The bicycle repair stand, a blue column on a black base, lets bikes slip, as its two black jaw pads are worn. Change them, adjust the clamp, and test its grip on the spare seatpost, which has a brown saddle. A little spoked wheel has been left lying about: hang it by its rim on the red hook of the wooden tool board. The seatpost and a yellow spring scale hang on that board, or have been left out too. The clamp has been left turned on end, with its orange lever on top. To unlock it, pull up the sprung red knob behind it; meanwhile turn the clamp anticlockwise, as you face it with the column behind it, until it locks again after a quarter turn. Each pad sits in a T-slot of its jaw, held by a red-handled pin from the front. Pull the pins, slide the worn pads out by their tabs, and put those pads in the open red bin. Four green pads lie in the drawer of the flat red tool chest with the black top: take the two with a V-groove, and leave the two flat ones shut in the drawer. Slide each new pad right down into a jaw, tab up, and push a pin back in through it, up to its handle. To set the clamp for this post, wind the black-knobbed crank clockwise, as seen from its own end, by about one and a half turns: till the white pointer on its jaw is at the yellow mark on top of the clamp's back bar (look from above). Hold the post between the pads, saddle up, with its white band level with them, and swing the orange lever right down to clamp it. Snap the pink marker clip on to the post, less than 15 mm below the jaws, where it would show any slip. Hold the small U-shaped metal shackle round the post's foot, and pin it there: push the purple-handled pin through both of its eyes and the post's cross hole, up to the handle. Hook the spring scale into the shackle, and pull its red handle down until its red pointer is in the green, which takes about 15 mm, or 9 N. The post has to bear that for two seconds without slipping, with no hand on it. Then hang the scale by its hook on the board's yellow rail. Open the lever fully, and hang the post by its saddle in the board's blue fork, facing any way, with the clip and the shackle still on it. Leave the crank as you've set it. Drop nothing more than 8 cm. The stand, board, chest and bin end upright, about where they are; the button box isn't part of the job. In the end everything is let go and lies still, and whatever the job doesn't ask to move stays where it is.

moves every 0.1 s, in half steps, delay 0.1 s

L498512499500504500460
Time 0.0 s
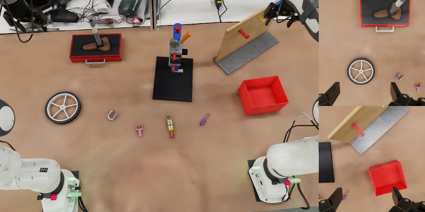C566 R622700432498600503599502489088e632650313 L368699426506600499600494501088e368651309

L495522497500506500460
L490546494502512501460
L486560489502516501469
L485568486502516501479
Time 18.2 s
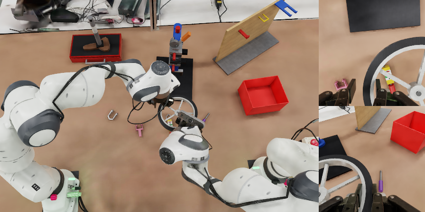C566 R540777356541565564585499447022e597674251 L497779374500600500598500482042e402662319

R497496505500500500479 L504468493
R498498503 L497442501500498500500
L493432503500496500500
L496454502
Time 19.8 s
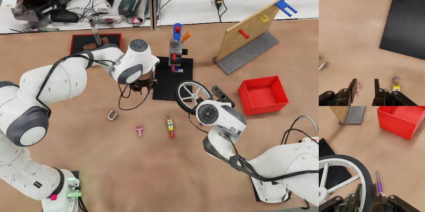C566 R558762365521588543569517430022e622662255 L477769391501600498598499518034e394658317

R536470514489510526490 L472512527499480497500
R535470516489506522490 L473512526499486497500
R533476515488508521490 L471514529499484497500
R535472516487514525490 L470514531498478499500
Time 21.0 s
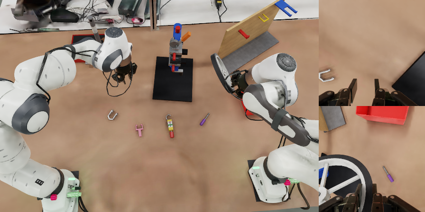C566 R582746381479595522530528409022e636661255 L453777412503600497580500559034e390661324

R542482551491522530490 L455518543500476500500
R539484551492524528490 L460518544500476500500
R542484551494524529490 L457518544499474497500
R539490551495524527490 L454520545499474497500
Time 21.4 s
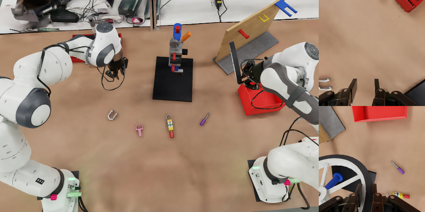C566 R592742391463591521506525403022e637657262 L442780422503600497568500573034e389663328

R536494552495524525490 L454518545500474500500
R528500554494524522490 L459518545499476502500
R523504556496524523490 L459518545500476500500
R520514556497526521490 L454518545500474500500
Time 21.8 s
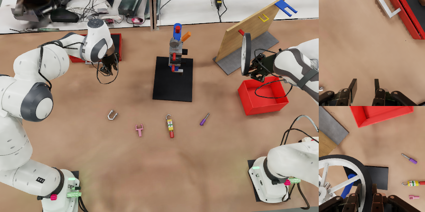C566 R600742402452584525484519403022e637654270 L432784431503600498553500585034e387666333

R518520555497526517490 L454518545502476501500
R508526556496526514490 L457518544501476503500
R505528557496528514490 L456520546500474500500
R503536558497528512490 L453520547500476500500
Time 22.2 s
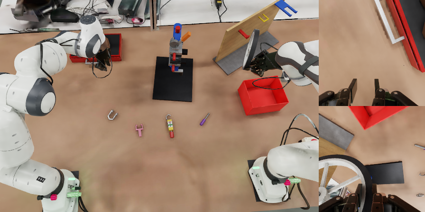C566 R603747413448579532462512408022e637650282 L421788440502600499536500593034e386670338

R503540558497528510490 L453518547500476500500
R500542558497528510490 L457518544499476502500
R502542559497528510490 L459518545499476502500
R502540559498528511490 L456518546501474503500
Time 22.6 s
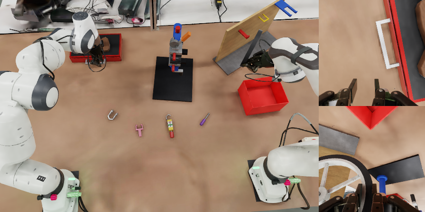C566 R604756424449577540443505418022e635649296 L410791450502600499519501598034e385675344

R503540560497528510490 L456518546502474501500
R502522536500516504490 L477510526500486500500
R500520531500514504490 L479510523500490500500
R500516531500518507490 L478510524500486500500
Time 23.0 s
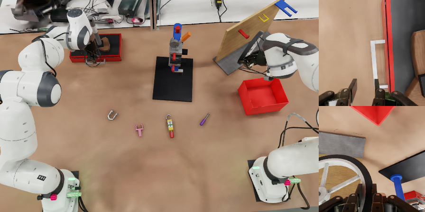C566 R605763434452575546430499428022e632649310 L402794457501600500504500600034e384681349

R503528537499518506490 L470514531500484500500
R500518523499510502490 L484510519500490500500
R501508517499508502490 L501502505
R500506516501510503490 L508498498
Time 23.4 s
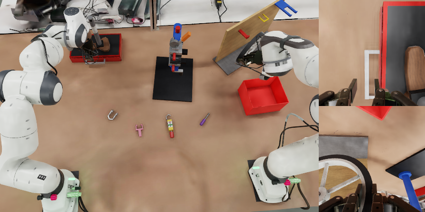C566 R605768439454574549423495436022e630651317 L398796462500600500496500600034e383685352

R500514519499510502490
R500512516500508500490
R501506514499506502490
R500506512501506503490
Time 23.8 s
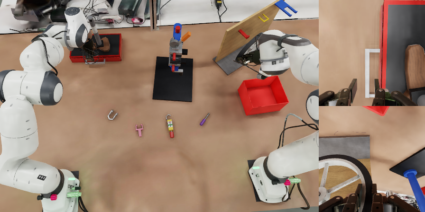C566 R605770442456574551420493441022e629651320 L398795462500600500496500600034e384684351

R502510513501506503490
R502510513502506501490
R501502510
R500500504
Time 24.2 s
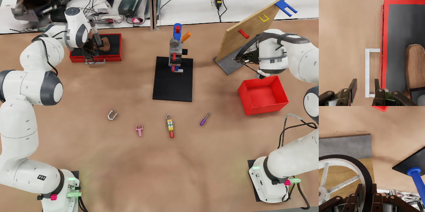C566 R606772445457573553418492444022e628652323 L398796462500600500496500600034e384684351

hold
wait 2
R490496513492504505490
R477494523486506508490
R467496539485504505490
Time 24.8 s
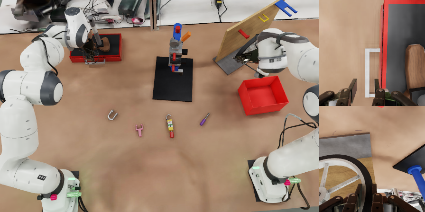C566 R604771446456574551417488446022e628653324 L398796462500600500496500600034e384684351

R468500542491504504490
R481500528493502503490
R486500524
R487500522
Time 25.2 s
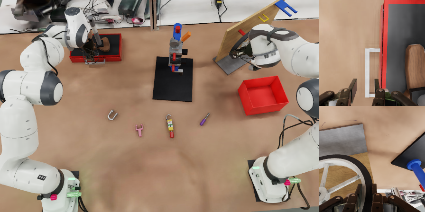C566 R599771453455576548416483449022e626655329 L398796462500600500496500600034e384684351

R483502525
R489504514
R495506509
R498510508
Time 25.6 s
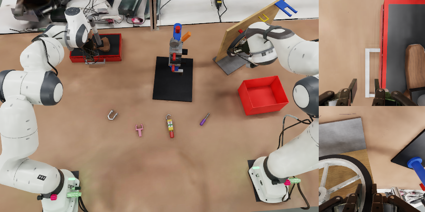C566 R596771457455576547416482449022e625656332 L398796462500600500496500600034e384684351

R498514508
R499514506
R499512502
R499514502
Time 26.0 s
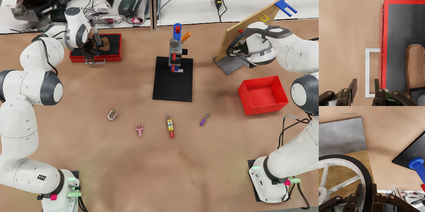C566 R596774458455576547416482449022e624657334 L398796462500600500496500600034e384684351

R501512503
R501504503
hold
hold
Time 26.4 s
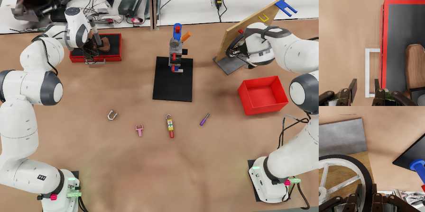C566 R595776458455576547416482449022e624658336 L398796462500600500496500600034e384684351

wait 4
R501500498500500500517 L500510500
R501500498500500500517 L498520499
R500500500500500500517 L498538499500502500500
R500502500500500500509 L498548499
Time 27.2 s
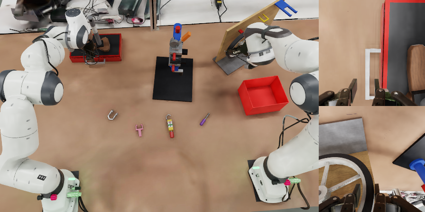C566 R596775458455576547416482449034e624658335 L398799461500600500496500600034e384685352

R508490491 L500548500
R516476484 L499542502500502500500
R526456472 L499530502
R529448464 L501524503
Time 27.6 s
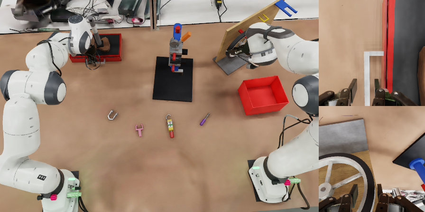C566 R598772456455576548416483449039e625656332 L398808461500600500497500600034e384689354

R530450462 L501522503
R516472477 L502512501
R504496493
R500500500 L500500500
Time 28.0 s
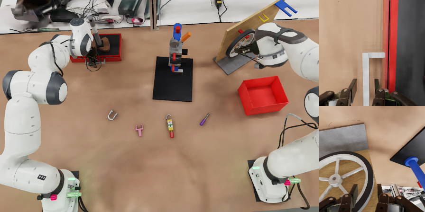C566 R603763450455575548416483449039e629652322 L398812461500600500497500600034e385691356

R500500500
hold
R499504497
hold
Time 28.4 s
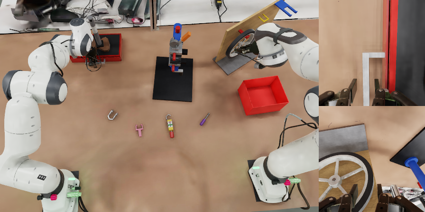C566 R603763450455576548416482449039e629652322 L398812461500600500497500600034e385691356

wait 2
L500496500
L499492502
L500492500500500500466
L498494499500500500466
L498498499500500500469
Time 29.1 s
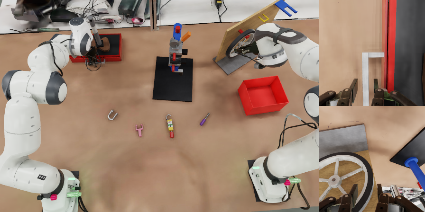C566 R602763450455576547416482449039e629652322 L398811461500600500498500600026e384691355

L499500497500500500479
L501500498500500500488
L501500498500500500489
L500500500500500500489
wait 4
L500500488
L501500479
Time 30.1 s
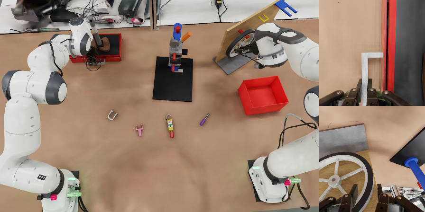C566 R602763450455576547416482449039e629652322 L398811461500600500498500600011e384690355

L502500457
L501500444
L502500434
L502500434
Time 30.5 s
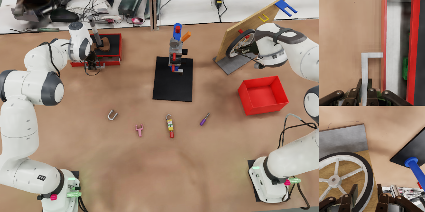C566 R602763450455576547416482449039e629652322 L398811452500600500498500600011e384684351

L501500436
L501500436
L501500440
L502500450
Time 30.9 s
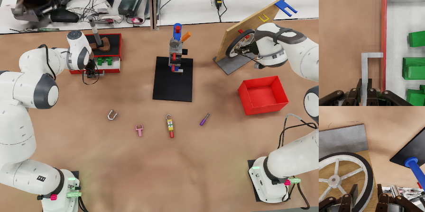C566 R602763450455576547416482449039e629652322 L398811439500600500498500600011e384675344

L500500461
L500500481
L500500484
L500500484
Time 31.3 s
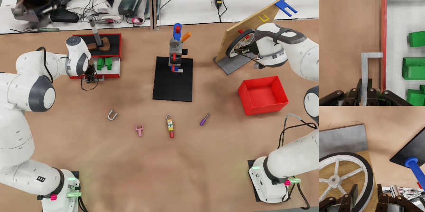C566 R602763450455576547416482449039e629652322 L399811432500600500498500600011e384671340

L501500479
L500500484
L500500488
L500500488
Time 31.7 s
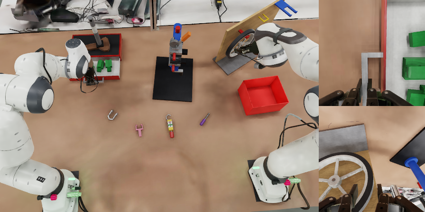C566 R602763450455576547416482449039e629652322 L399811428500600500498500600011e384669339

L499500486
L500500488
L500500496
L500500500
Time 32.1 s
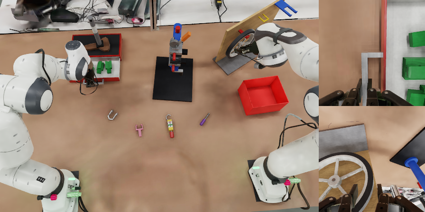C566 R602763450455576547416482449039e629652322 L399811425500600500498500600011e384668337

hold
hold
L499498502500500500519
L499498502500500500519
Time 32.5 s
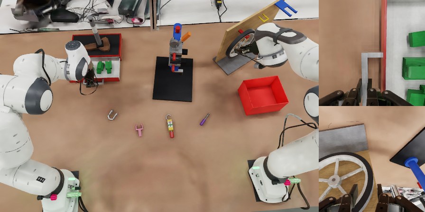C566 R602763450455576547416482449039e629652322 L399811425500600500498500600012e384668337

L499498502500500500518
L499498502500500500509
L499484502
L500468500
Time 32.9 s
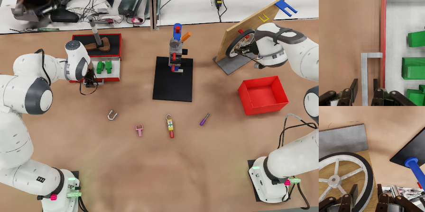C566 R602763450455576547416482449039e629652322 L399810425500600500498500600030e384668336

L500446500502502504500
L498436499503506507500
L497454498508512514508
L495476501512518519508
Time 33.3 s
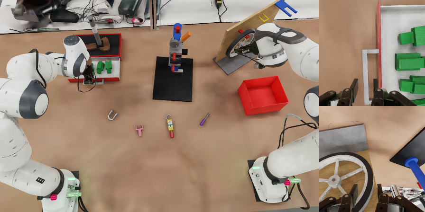C566 R602763450455576547416482449039e629652322 L399800426497600502502498600031e383664331

L495498501517522522506
L497502501519524523500
L492498502519526523500
L493498503519526523500
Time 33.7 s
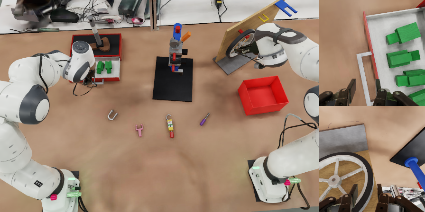C566 R602763450455576547416482449039e629652322 L398798426483597516520488597038e386661327

L493498503517526522500
L495498501517528522500
L496498502516528519500
L495498504516530516500
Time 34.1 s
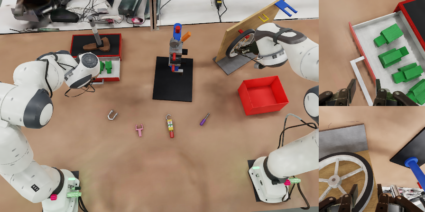C566 R602763450455576547416482449039e629652322 L398798427473591532543482589038e390661324

L495498504514532515500
L495498504515532514500
L498500503515532514500
L498502503513534513500
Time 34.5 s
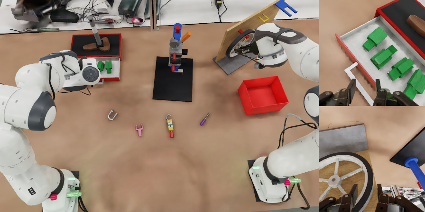C566 R602763450455576547416482449039e629652322 L397797428472584547565480574038e393660322

L497502505509534512500
L497500505507536511500
L497498505505536510500
L500500504505536510500
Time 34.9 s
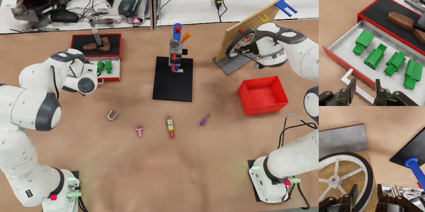C566 R602763450455576547416482449039e629652322 L397797428479578559583483553038e395661323

L500502504503536511500
L501502503501536510500
L499500502499536509500e449494516
L498498503498536511500e442492514
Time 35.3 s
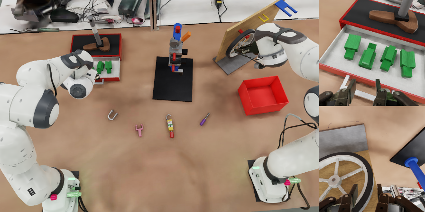C566 R602763450455576547416482449039e629652322 L397797429489576565596490528038e392662325

L495498504498536511500
L499500502497538510500
L509502501498522503500
hold
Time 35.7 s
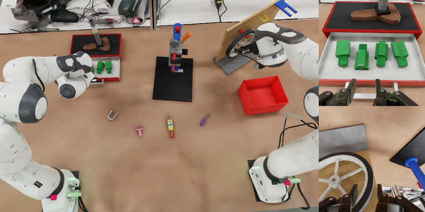C566 R602763450455576547416482449039e629652322 L396796429500576565600498503038e384661327

Le491500504
Le492500502
hold
hold
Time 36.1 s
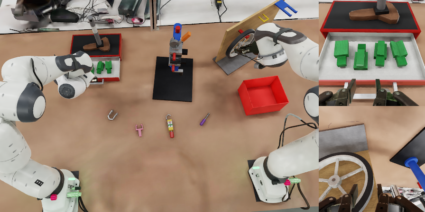C566 R602763450455576547416482449039e629652322 L396797429500576565600498502038e383661328

L505500499
hold
hold
hold
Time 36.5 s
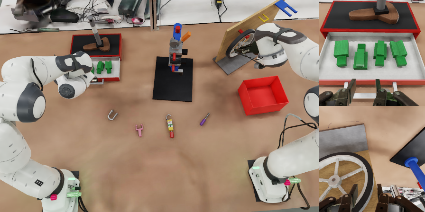C566 R602763450455576547416482449039e629652322 L397797429500576565600498502038e383661327

hold
hold
hold
hold
